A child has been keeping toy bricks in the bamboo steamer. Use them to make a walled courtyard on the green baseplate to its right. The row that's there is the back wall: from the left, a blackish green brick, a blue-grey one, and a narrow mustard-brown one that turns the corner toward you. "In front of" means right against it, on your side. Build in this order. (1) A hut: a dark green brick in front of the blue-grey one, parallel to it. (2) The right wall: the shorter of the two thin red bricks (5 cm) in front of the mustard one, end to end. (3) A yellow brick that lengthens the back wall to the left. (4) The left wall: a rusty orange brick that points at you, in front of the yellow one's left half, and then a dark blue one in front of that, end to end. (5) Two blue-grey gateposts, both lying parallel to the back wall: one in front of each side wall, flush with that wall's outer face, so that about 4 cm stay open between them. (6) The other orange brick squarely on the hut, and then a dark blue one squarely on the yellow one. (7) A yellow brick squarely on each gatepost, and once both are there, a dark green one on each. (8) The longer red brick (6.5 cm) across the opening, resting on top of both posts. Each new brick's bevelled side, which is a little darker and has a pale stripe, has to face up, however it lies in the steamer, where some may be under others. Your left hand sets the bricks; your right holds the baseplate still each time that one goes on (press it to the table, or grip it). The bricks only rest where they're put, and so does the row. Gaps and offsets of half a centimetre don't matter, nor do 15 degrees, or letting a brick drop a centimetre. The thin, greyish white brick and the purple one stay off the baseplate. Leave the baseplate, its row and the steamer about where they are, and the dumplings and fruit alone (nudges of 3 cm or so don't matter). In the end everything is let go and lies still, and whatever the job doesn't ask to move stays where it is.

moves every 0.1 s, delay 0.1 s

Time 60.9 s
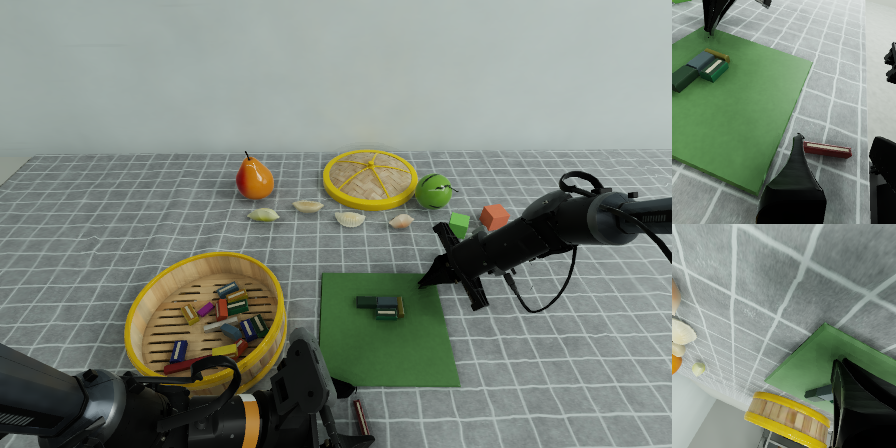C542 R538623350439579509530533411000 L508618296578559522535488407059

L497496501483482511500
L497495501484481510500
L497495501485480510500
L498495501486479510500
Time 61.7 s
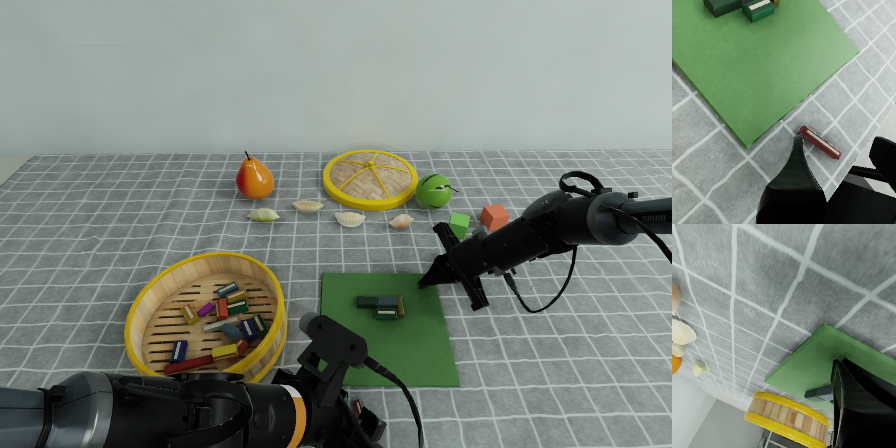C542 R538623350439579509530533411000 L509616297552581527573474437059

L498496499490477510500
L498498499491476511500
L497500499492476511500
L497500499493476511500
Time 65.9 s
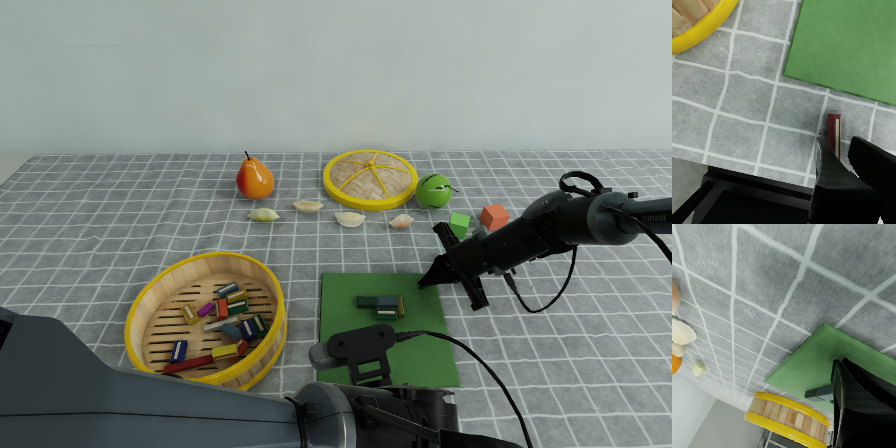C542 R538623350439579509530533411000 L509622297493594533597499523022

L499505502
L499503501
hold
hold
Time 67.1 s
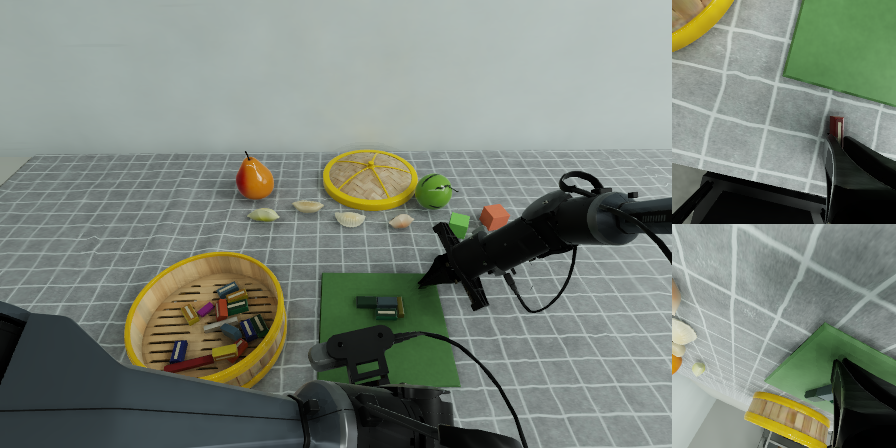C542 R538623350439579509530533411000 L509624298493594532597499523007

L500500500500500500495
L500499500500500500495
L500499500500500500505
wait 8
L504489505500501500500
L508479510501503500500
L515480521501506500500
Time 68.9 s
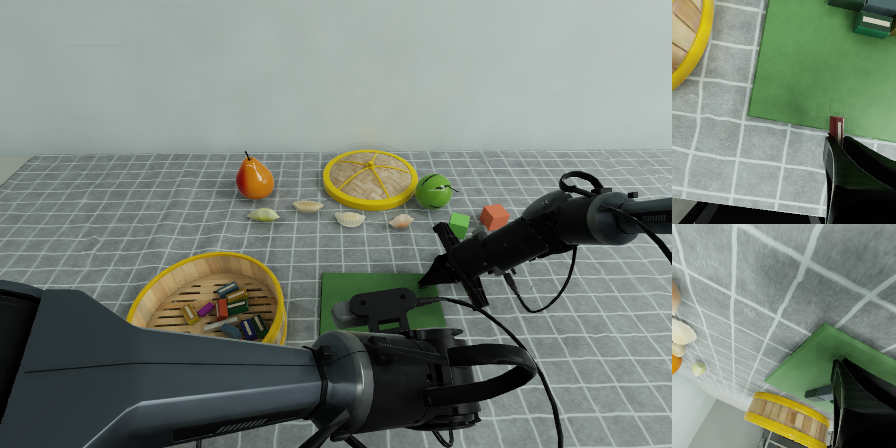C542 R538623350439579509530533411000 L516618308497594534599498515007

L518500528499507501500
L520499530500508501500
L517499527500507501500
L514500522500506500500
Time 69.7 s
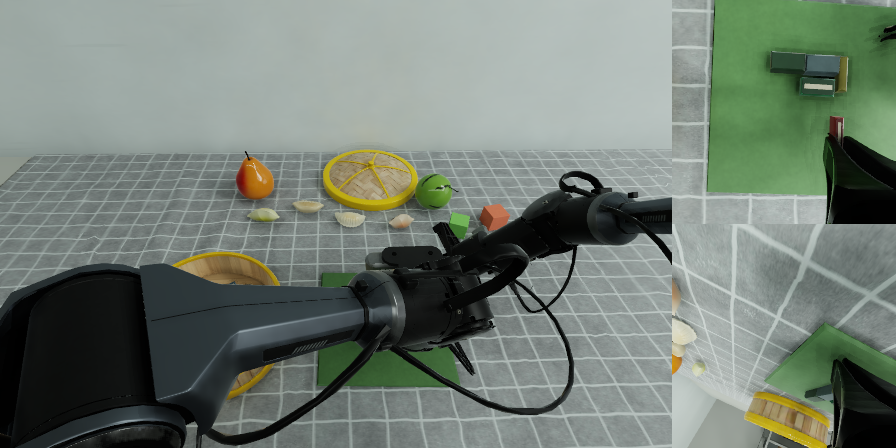C542 R538623350439579509530533411000 L525617324500594534600499502007

L507501508500502500500
L506501508
L506501508500502500500
L506501508
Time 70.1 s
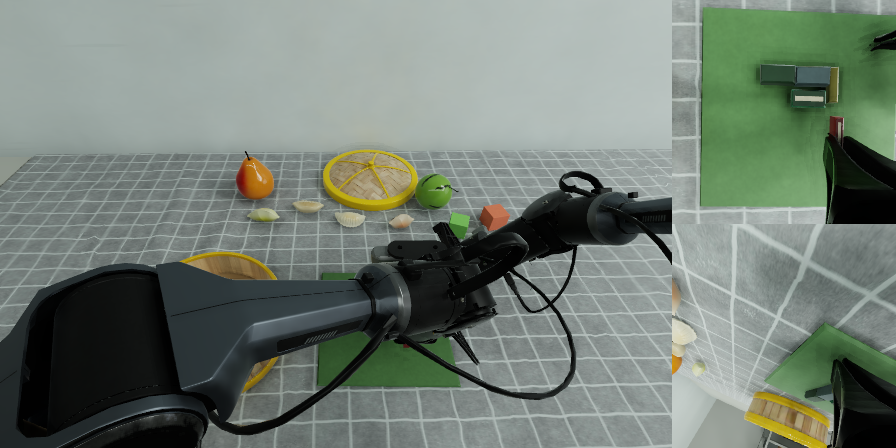C542 R538623350439579509530533411000 L527618327501594534600500500007

L505500505
L504500502
L502500501
L502501500
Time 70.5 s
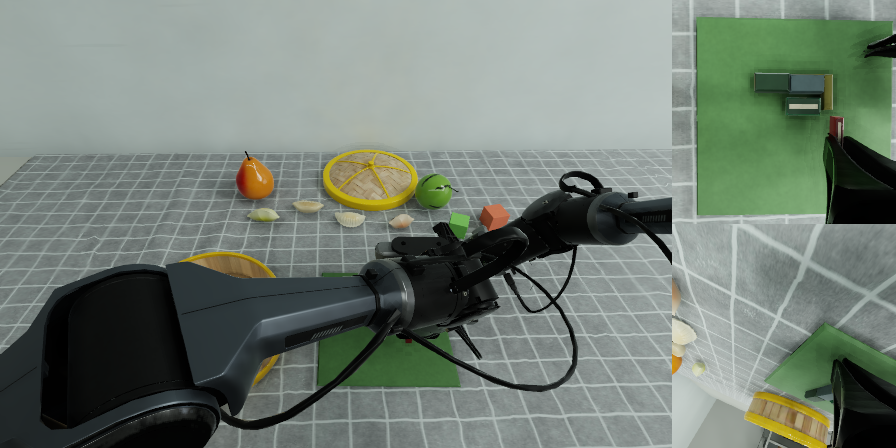C542 R538623350439579509530533411000 L528618328501594534600500498007

L502501500
L503501500
L502500500
hold
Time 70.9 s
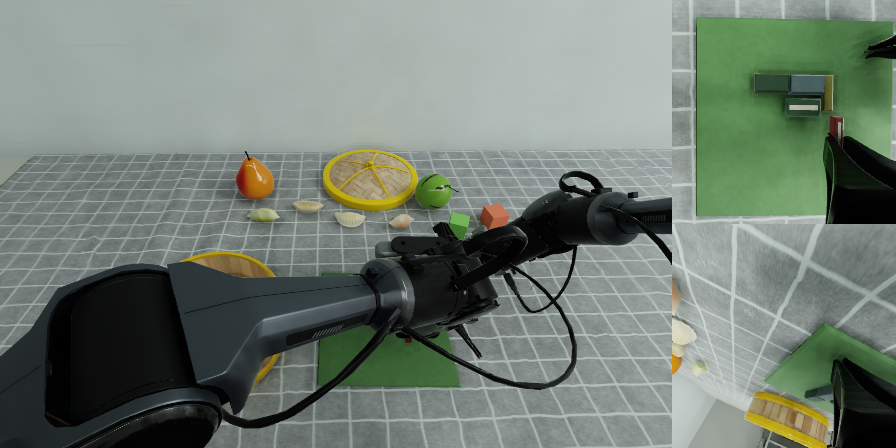C542 R538623350439579509530533411000 L528618328501594534600500499007

hold
hold
L491502498499501500500
L482503496498501500500
L477507495
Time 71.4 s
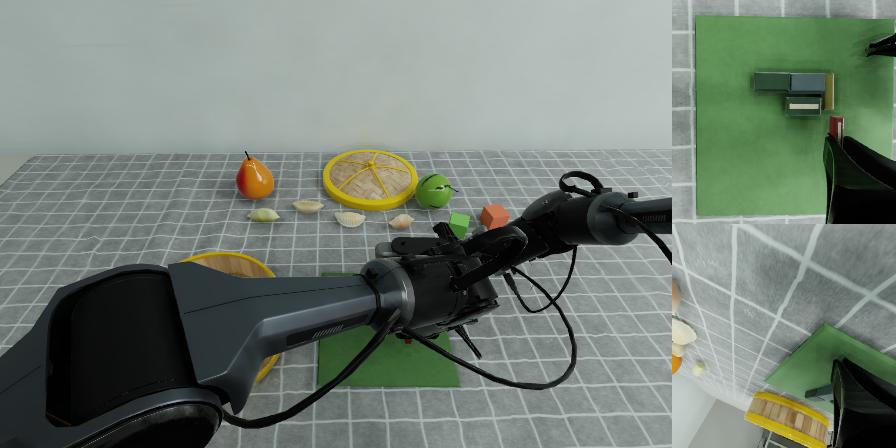C542 R538623350439579509530533411000 L527619328500594533600501498007

L479508497
L487507500
L494505502
L500501504
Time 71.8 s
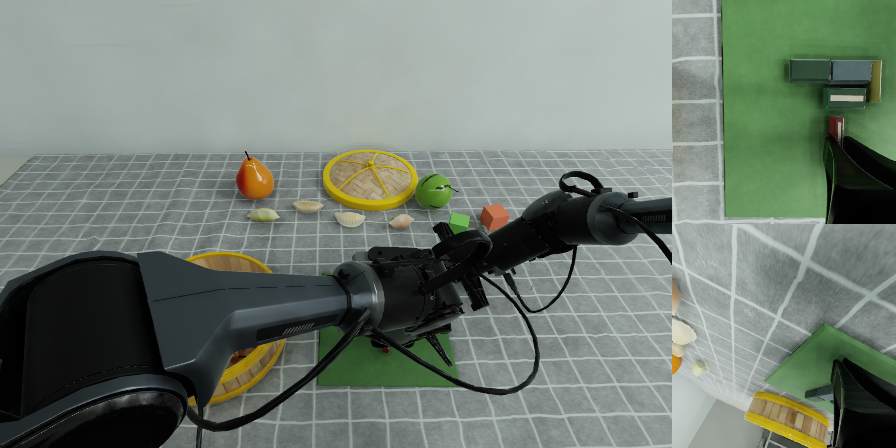C542 R538623350439579509530534411000 L519622327499595530600502498007

L503498506502500498500
L504497506
L505497506
L504498505
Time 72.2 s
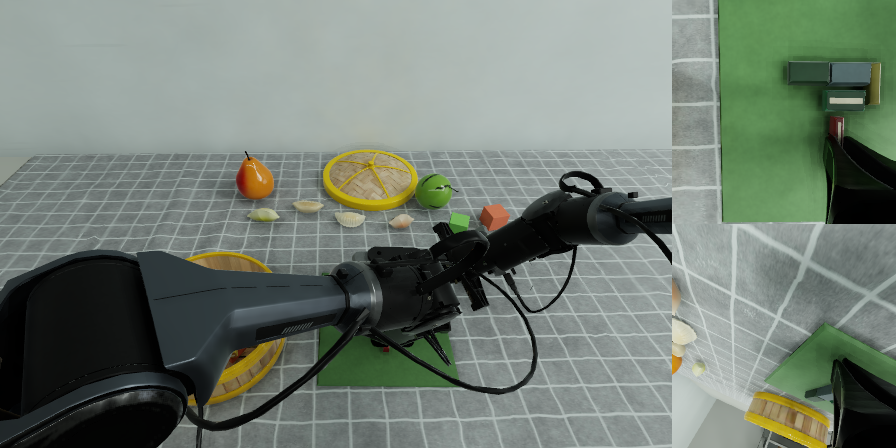C542 R538623350439579509530534411000 L520622327500595531600501498007

L501500503
L502500500
L504499498
L507498498
L510498499
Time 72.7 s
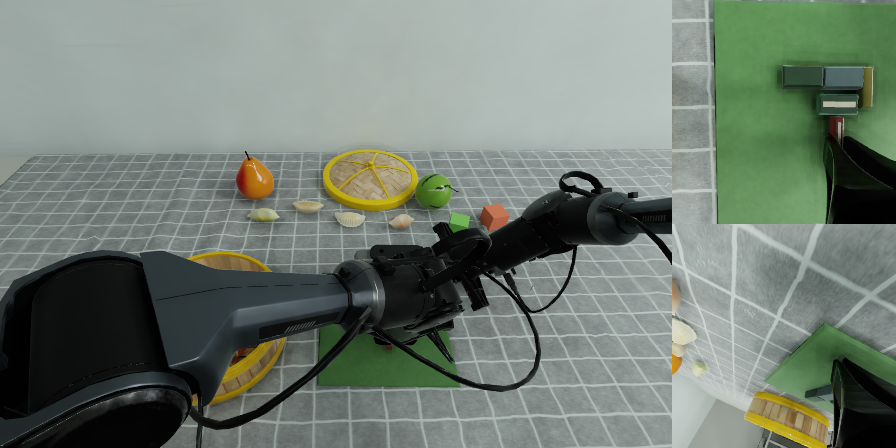C542 R538623350439579509530534411000 L521622328501595531600500498007

L512498499
L511499498
L510499498
L510499498
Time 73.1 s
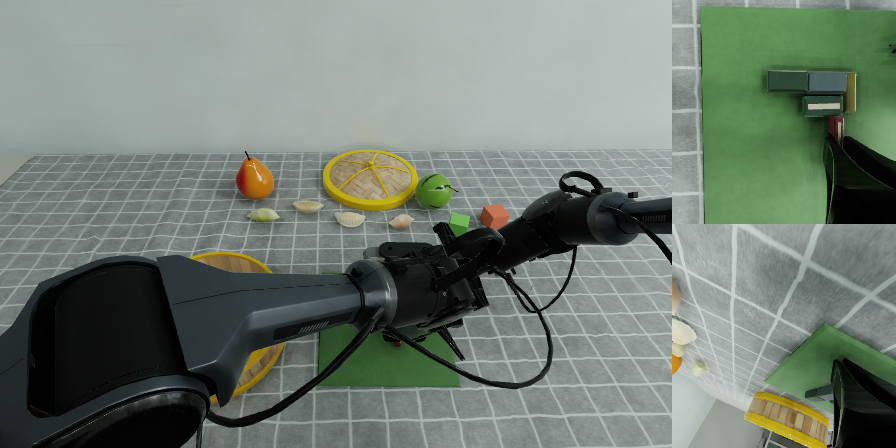C542 R538623350439579509530534411000 L524621329501595532600500498007

L510499499
L507499498
L504500497
L503500496
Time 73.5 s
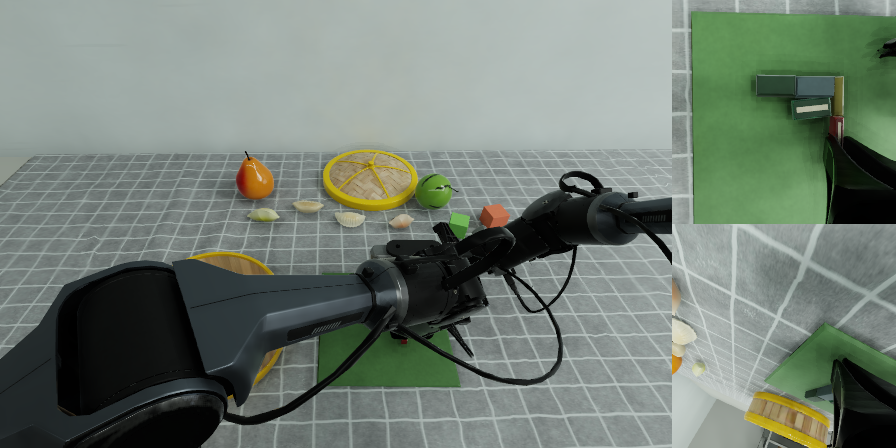C542 R538623350439579509530534411000 L527621330501595533600500498007

L503500496
L503500496
L502500496
L502500496
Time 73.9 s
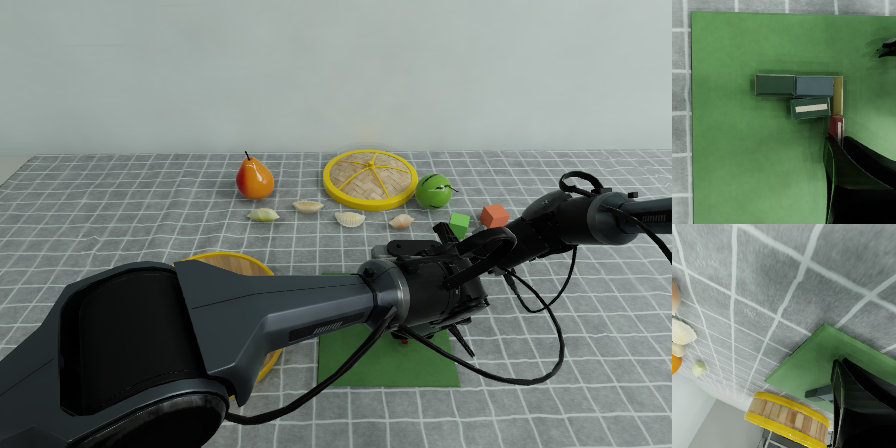C542 R538623350439579509530534411000 L527621329501595532600500498007

L501500498
hold
hold
hold
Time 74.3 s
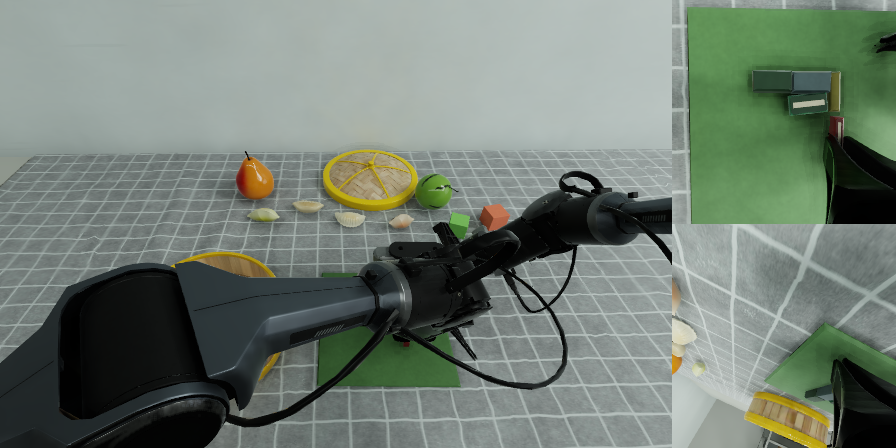C542 R538623350439579509530534411000 L527621328501595532600500498007

L500502500
L499503501
L499504502
L499505503
L499504502
L499503502
L499502503
L499502503
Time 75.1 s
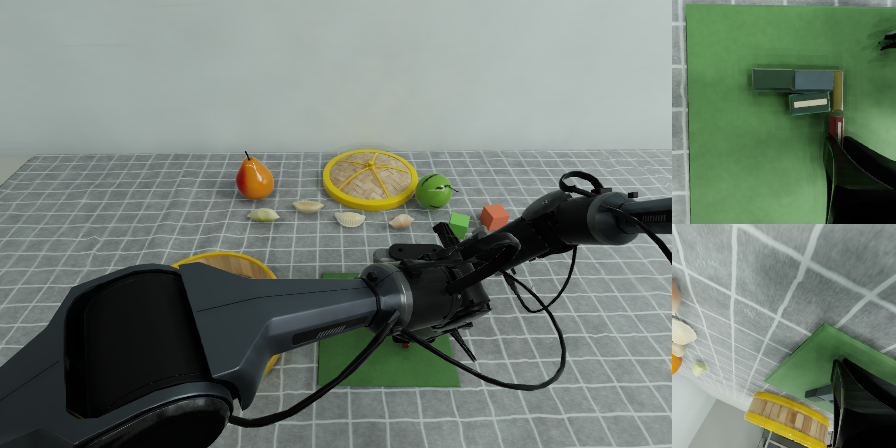C542 R538623350439579509530534411000 L527622328500595532600501498007

L499501502
L499501502
L499501502
L500500502
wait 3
L500501500500500500535
L500501500500500500535
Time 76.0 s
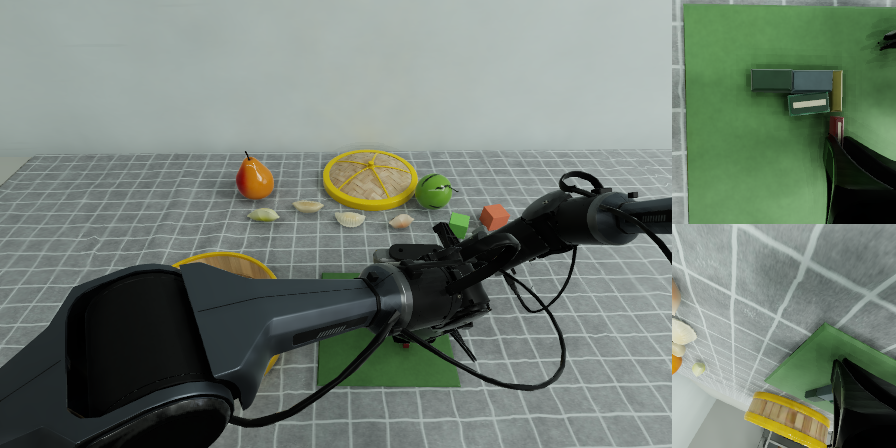C542 R538623350439579509530534411000 L527622329501595532600500498012

L499501500500500500523
hold
hold
hold
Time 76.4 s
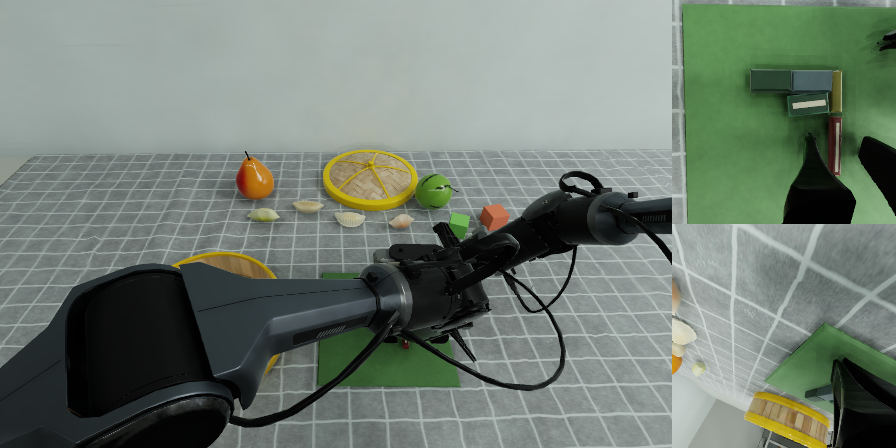C542 R538623350439579509530534411000 L527622329501595532600500498041

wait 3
L496487499499501500500
L492476498499503500500
L475463499498508502500
L461454499496513503500
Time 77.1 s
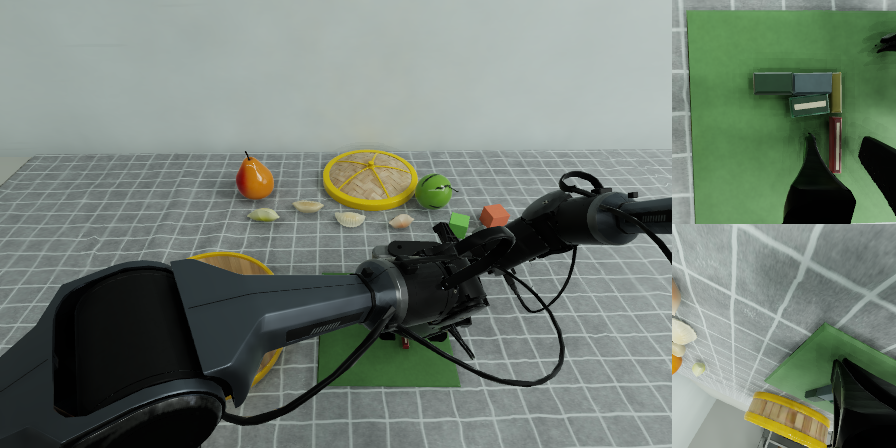C542 R538623350439579509530534411000 L526620329502595532600500495041

L453462500496515503500
L453473500496514503500
L455482499496513503500
L458487499496513502500
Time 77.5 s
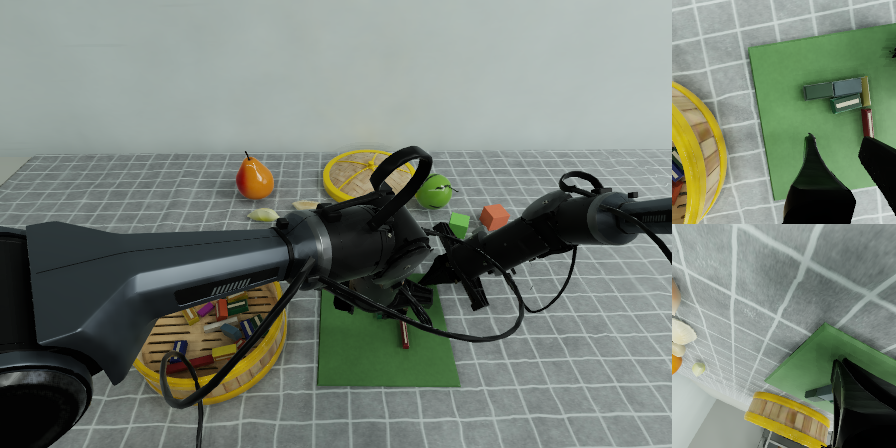C542 R538623350439579509530534411000 L511609330502596527598504481041

L460489500497514500500
L460490500498514499500
L460492501498514499500
L460493501498514499500
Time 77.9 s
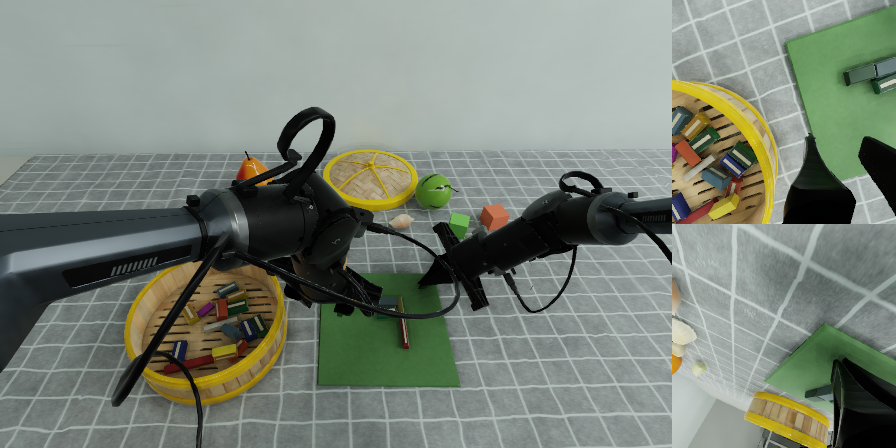C542 R538623350439579509530534411000 L496606330503597522594505466041

L460494502498514499500
L461495501498514499500
L460495501498514499500
L461496501499514499500
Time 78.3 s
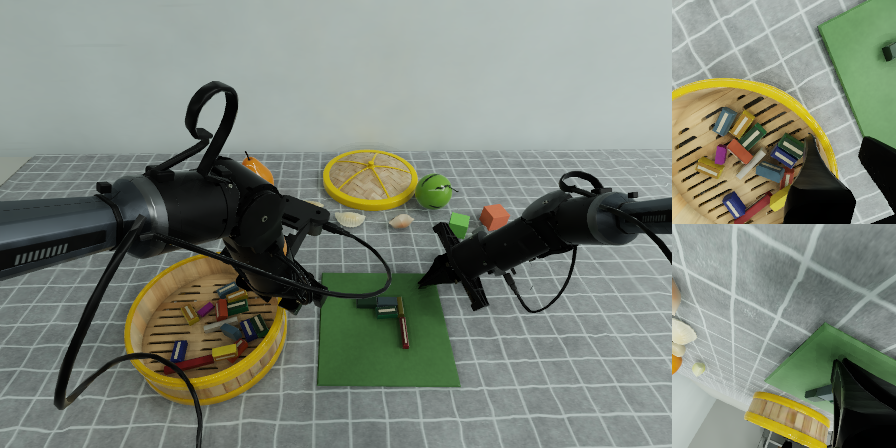C542 R538623350439579509530534411000 L481606331505598518588504453041

L460496502499514499500
L461497502499514498500
L461497502499514498500
L461499501499514498500
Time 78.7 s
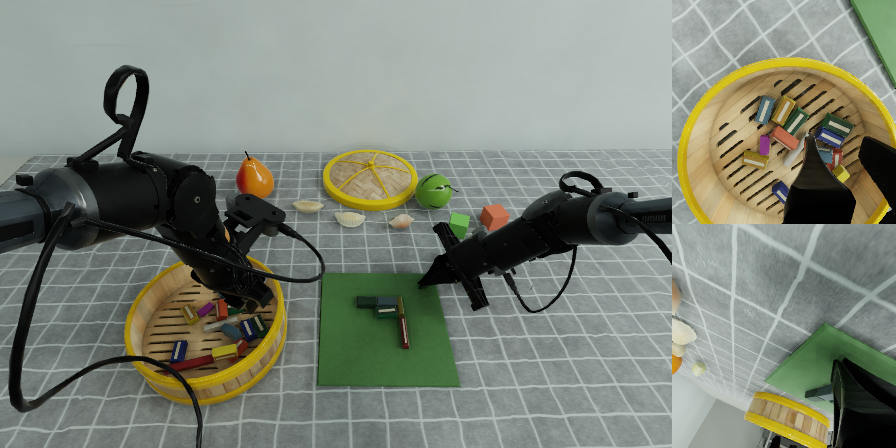C542 R538623350439579509530534411000 L467606332508599514580503440041

L463500500499514498500
L467501499499512499500
L475500498499510499500
L481502498499508499500
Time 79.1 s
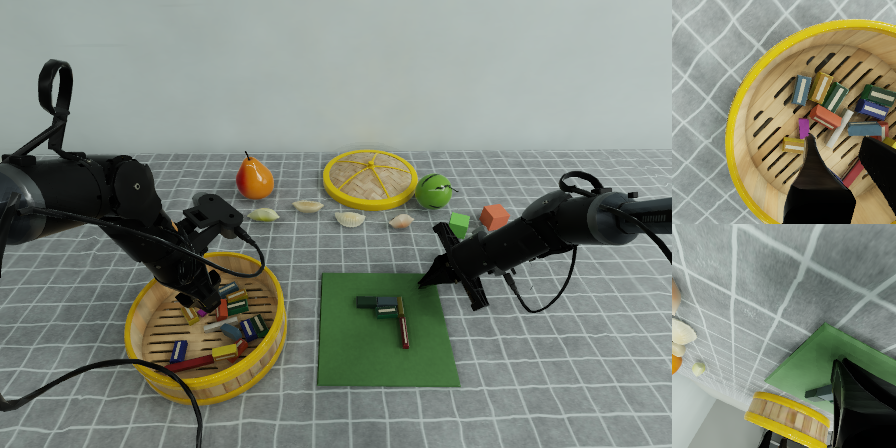C542 R538623350439579509530534411000 L454607333510599512571502430041

L486503497499507498500
L489504497498506498500
L492504497498505498500
L494504498498504498500
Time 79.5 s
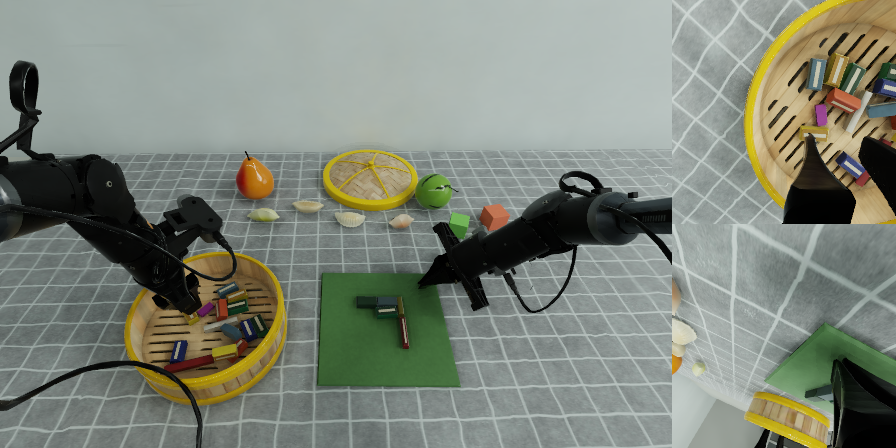C542 R538623350439579509530534411000 L448608333511599512566501425041

L495505497498503499500
L495506497498503499500
L495506497498502499500
L496505498498502498500
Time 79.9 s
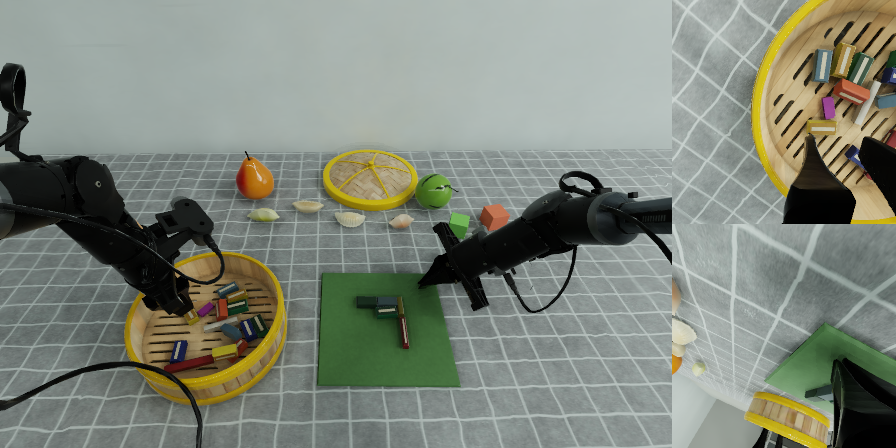C542 R538623350439579509530534411000 L445609333512599511563501422041

L499504499
L502503499
L503502498
L503501498
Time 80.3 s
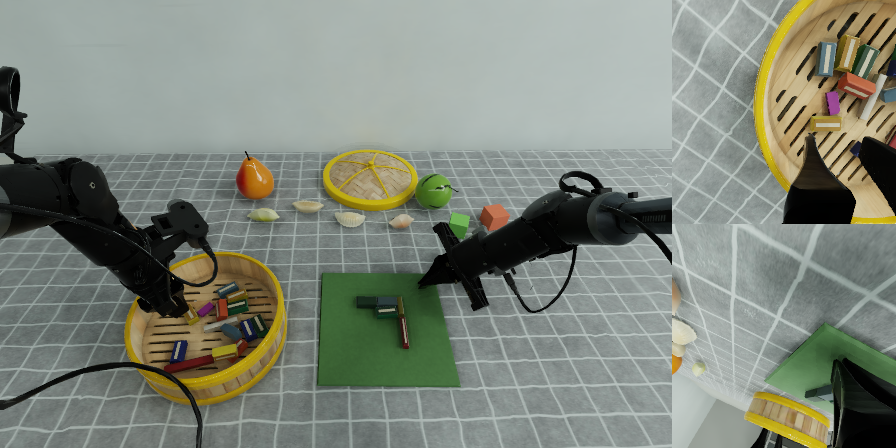C542 R538623350439579509530534411000 L444609333512599510562500421041

L503501499
L503501499
L503501499
L502501499
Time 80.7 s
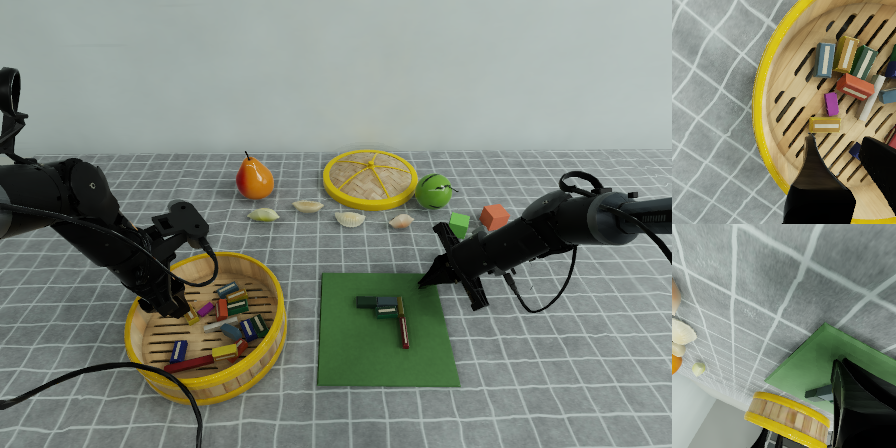C542 R538623350439579509530534411000 L444610333513599510562500422041

hold
hold
hold
L501507500
L502514500499500501500
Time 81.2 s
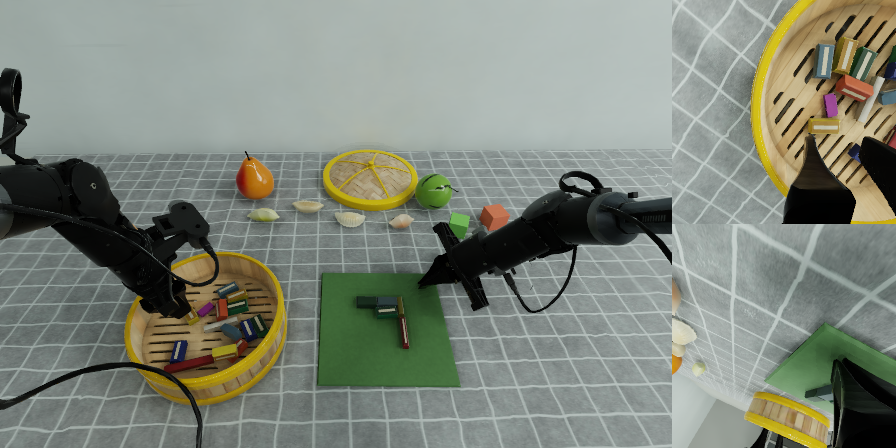C542 R538623350439579509530534411000 L444610333514599510562499422041

L502515500
L502513503
L502511504
L502510504
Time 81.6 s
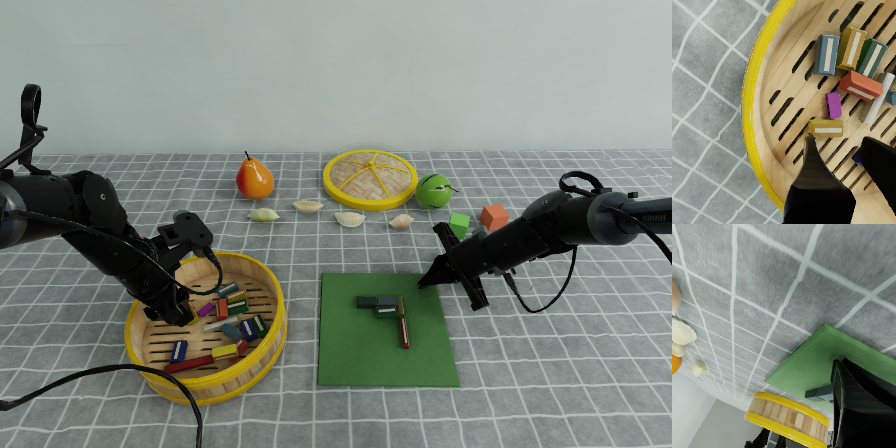C542 R538623350439579509530534411000 L444614332513599507562497422041

L502509503
L502509503
L503509503
L503509503
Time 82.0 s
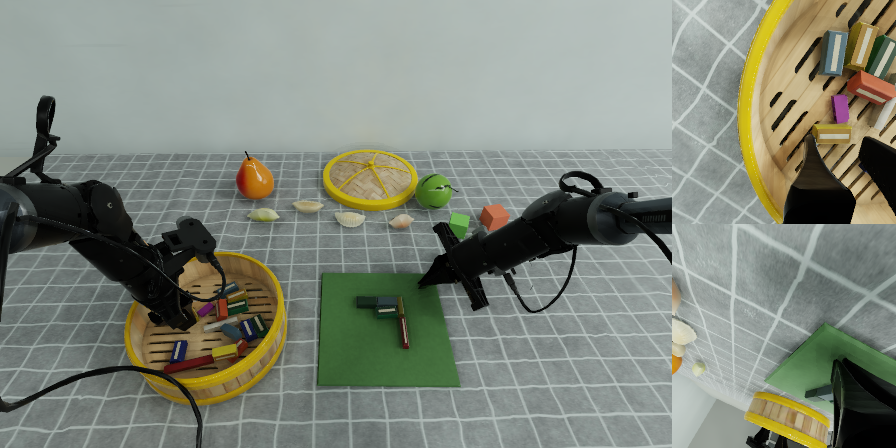C542 R538623350439579509530534411000 L444617332513599507563498422041

L503506503
L502503503
L502501502
L502500502
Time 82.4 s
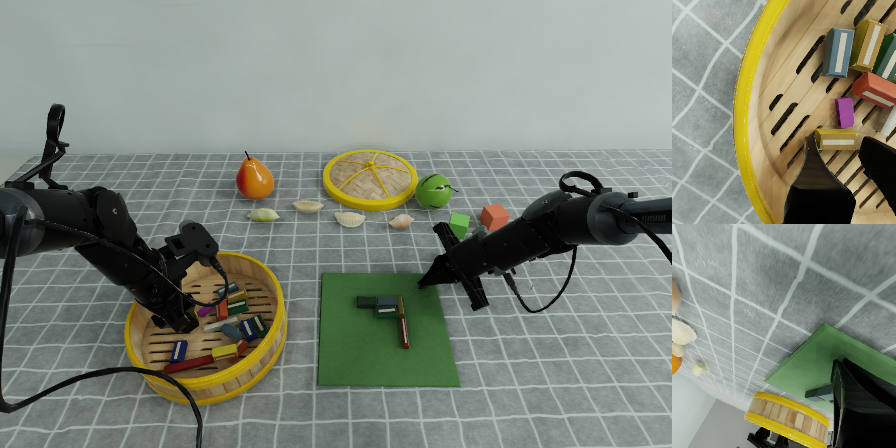C542 R538623350439579509530534411000 L445619333513599507563498422041

L502500502
L502500502
L501500502
hold
hold
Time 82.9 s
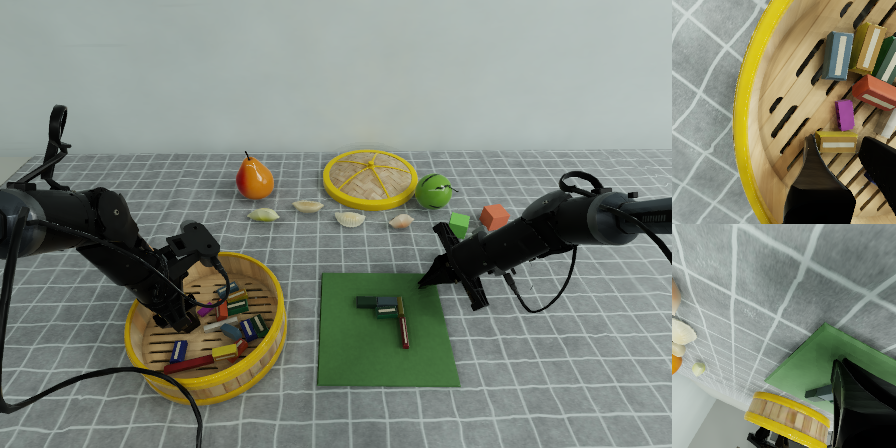C542 R538623350439579509530534411000 L445619333513599508563498422041

L500500500500500500495
L500500500500500500495
L500500500500500500490
L500500500500500500490
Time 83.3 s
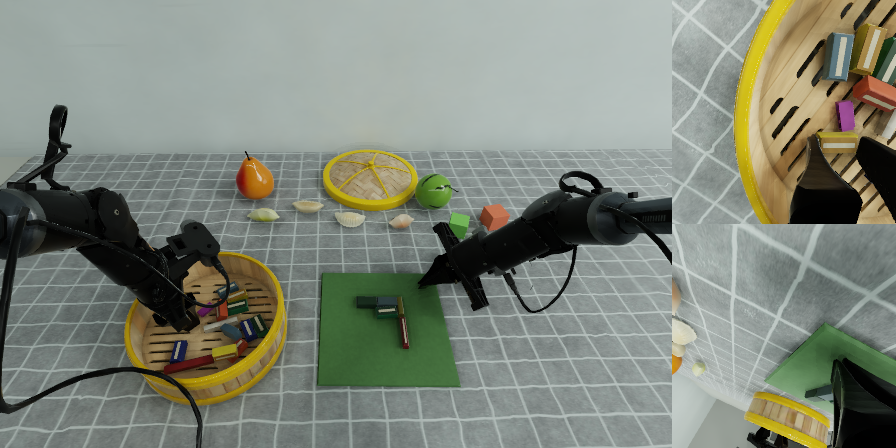C542 R538623350439579509530534411000 L445619333513599509563499422035

L500500500500500500490
L500500500500500500490
L500500500500500500495
L500500500500500500495
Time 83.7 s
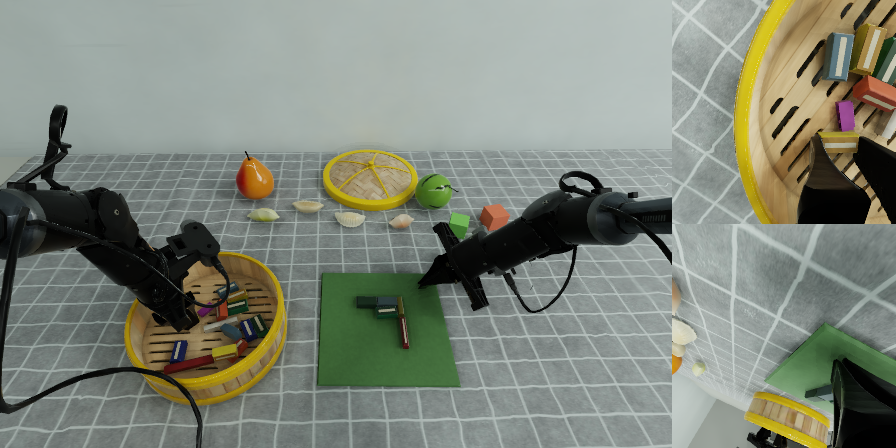C542 R538623350439579509530534411000 L445619333513599509563499422031

L500500500500500500495
L500500500500500500505
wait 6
L502484500500498500500
L505469500500496500500
L520454503500487500500
L534446505500480501500
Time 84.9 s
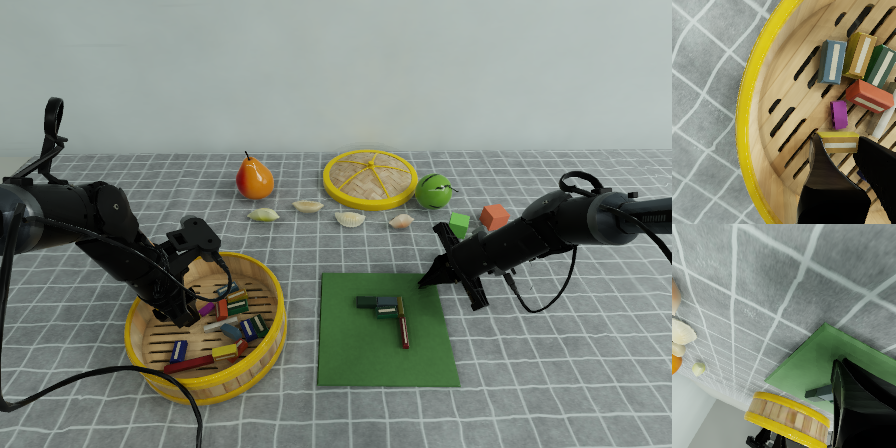C542 R538623350439579509530534411000 L447615333513599509565498424031

L541458505500478501500
L542472505500480501500
L540483505500481501500
L529489505500486501500
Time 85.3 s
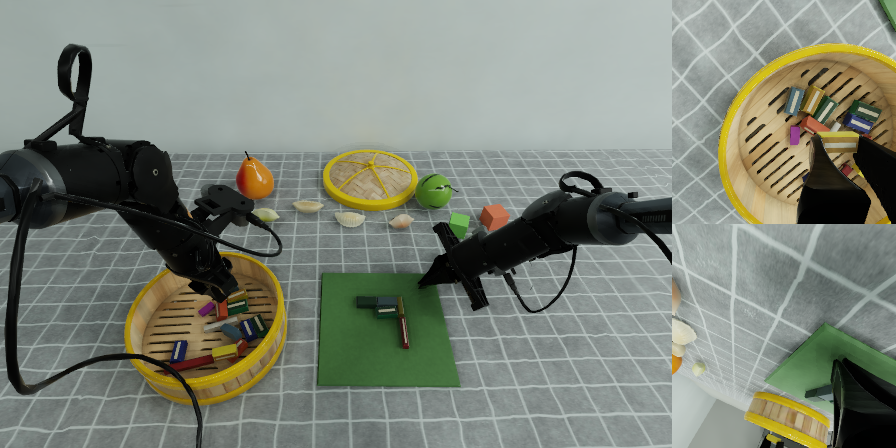C542 R538623350439579509530534411000 L461604335510599511579498438031

L528494505499486501500
L532496506499485501500
L538496507500483501500
L529496506501487501500
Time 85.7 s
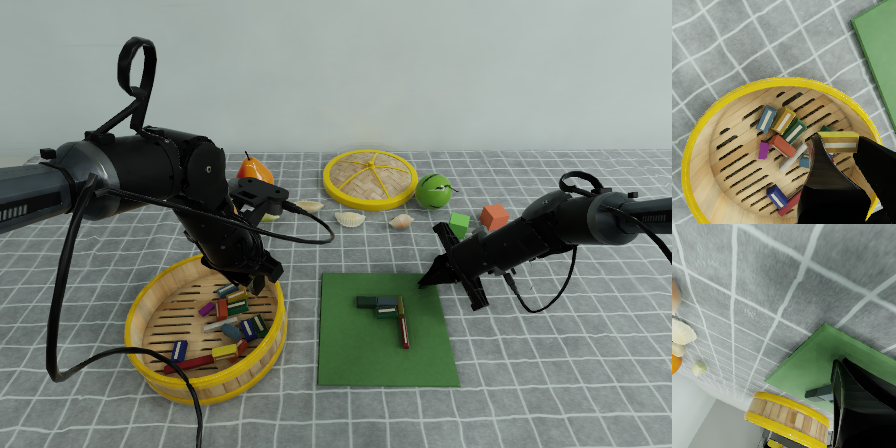C542 R538623350439579509530534411000 L473603336508599511587498451031

L529499506501486501500
L532501507501485501500
L538503508501483501500
L529501507501487501500
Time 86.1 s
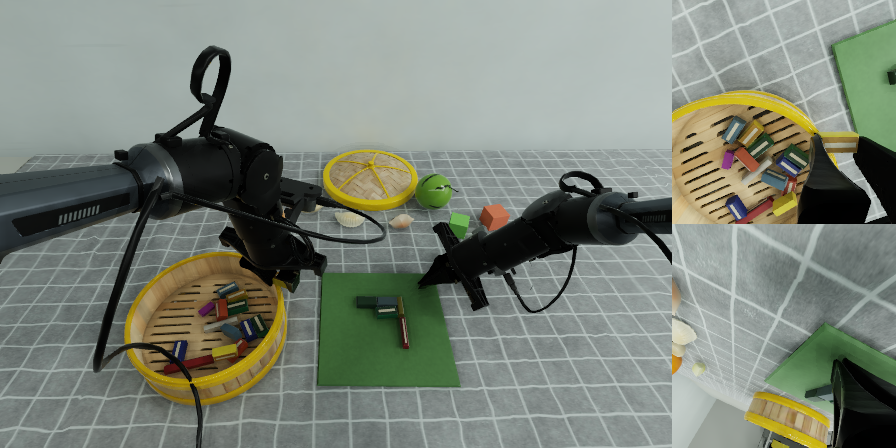C542 R538623350439579509530534411000 L484604338506599513593499464031

L527506507501486500500
L526511507501485500500
L528515507502485500500
L525513507502487501500
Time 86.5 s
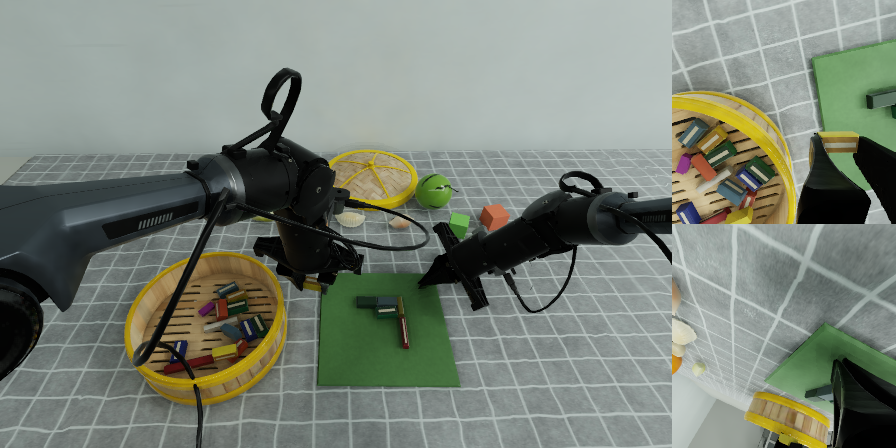C542 R538623350439579509530534411000 L494608339504599513598499478031

L520510508503489500500
L516508508503491500500
L512507507503492499500
L510505508503493499500
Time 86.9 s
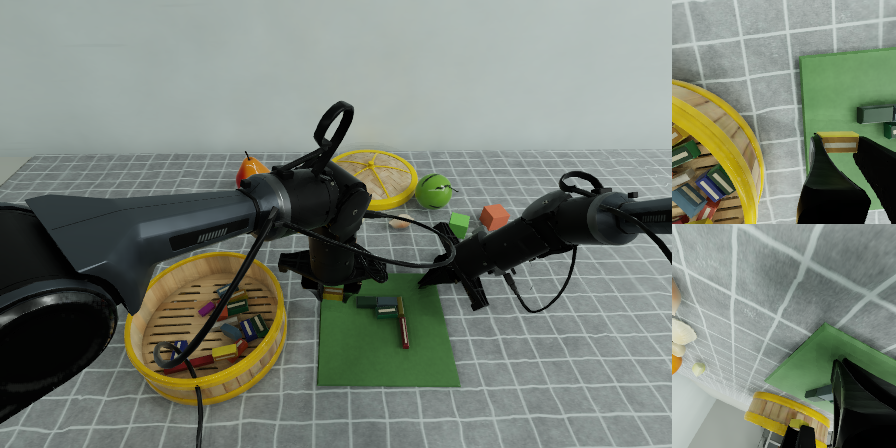C542 R538623350439579509530534411000 L501614339501599513599500489031

L509503508504495499500
L508501508504496499500
L508501508503496499500
L508501508503496499500
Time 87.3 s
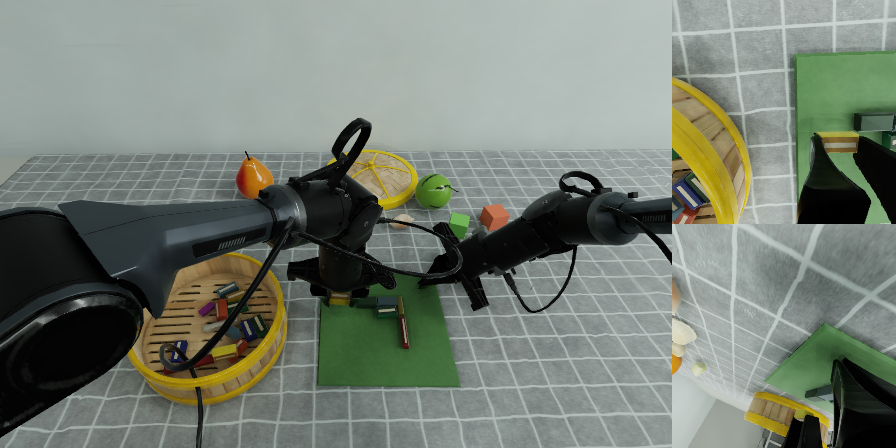C542 R538623350439579509530534411000 L503617339501599514600500494031

L508501507503496499500
L506499507503497500500
L504496507503498500500
L502494507503499499500
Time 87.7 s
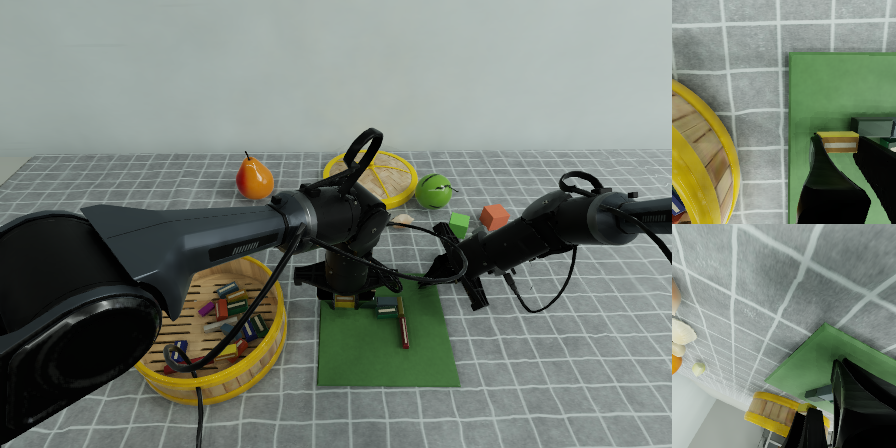C542 R538623350439579509530534411000 L505619340500599515600500497031

L500494506
L500494506
L500494505
L500495505
L500495504
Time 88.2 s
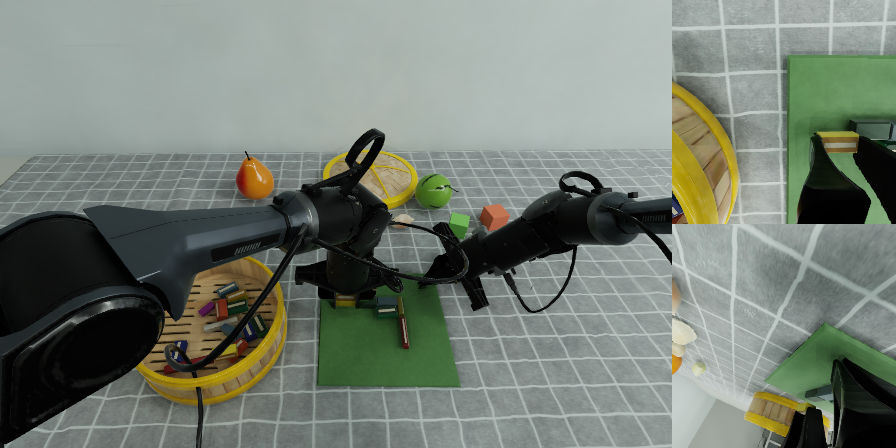C542 R538623350439579509530534411000 L505619340500599515600500498031

L501495504
L500496502
L500497502
L499498501
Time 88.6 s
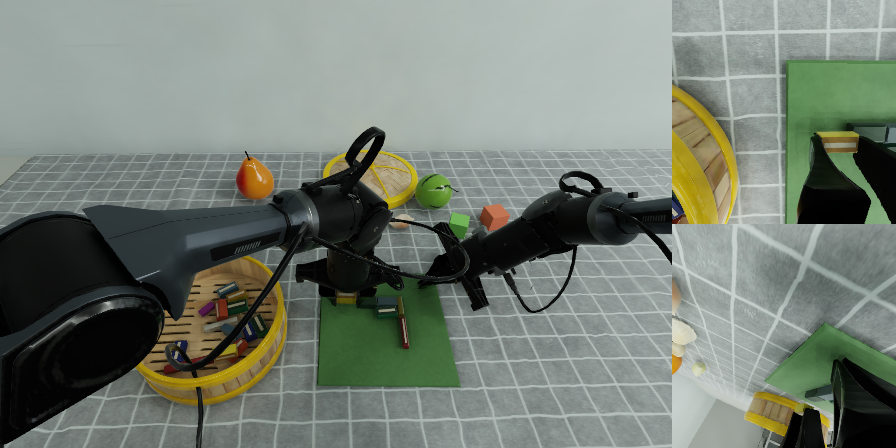C542 R538623350439579509530534411000 L505618341500599517600500498031

hold
hold
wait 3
L501503500500499501500
L501506501499498501500
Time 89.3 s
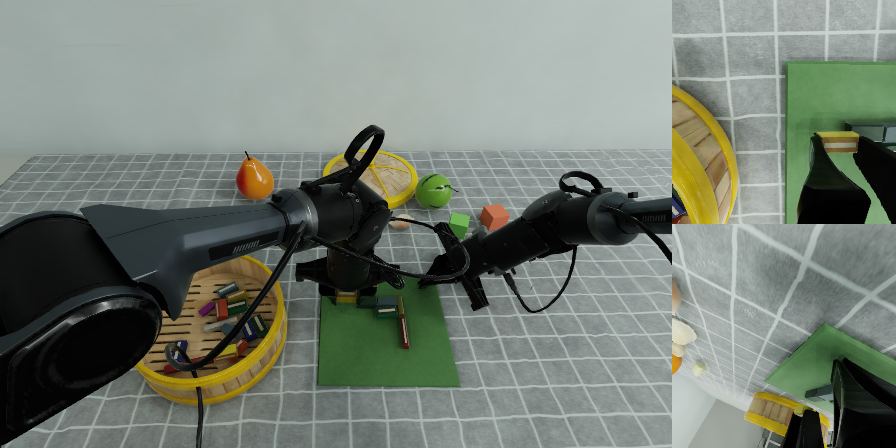C542 R538623350439579509530534411000 L505618341501599517600500498031

L501507502
L501510501
L501513499
L500512498
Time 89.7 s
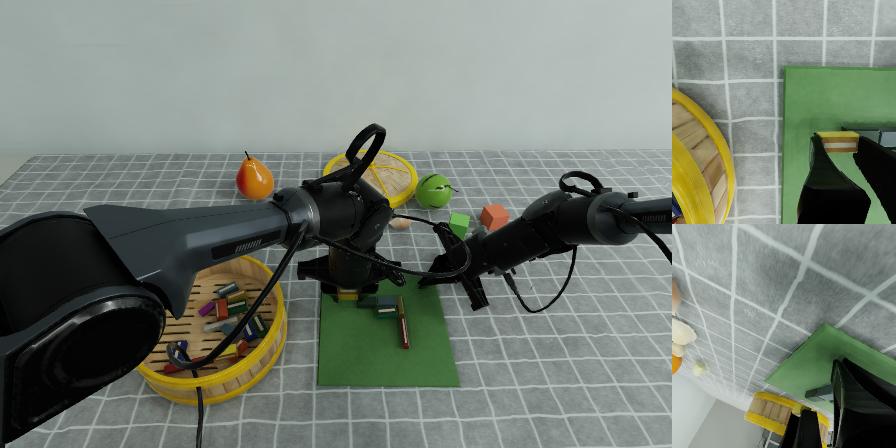C542 R538623350439579509530534411000 L506618342501598518600499499031

L500510499
L500508499
L500508499
L500507499
L499507499
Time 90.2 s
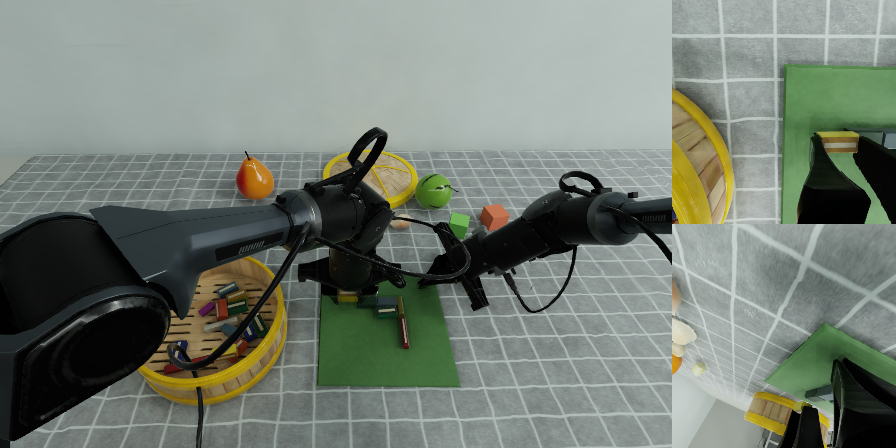C542 R538623350439579509530534411000 L506619342501598517600499500031

L500506499
L500504499
hold
hold
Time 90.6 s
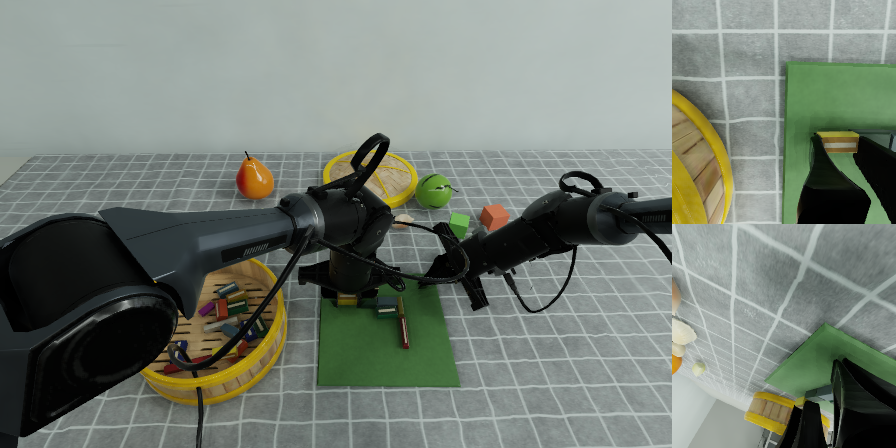C542 R538623350439579509530534411000 L506621342500599516600500500031

hold
hold
L500500500500500501514
L500500500500500501507
hold
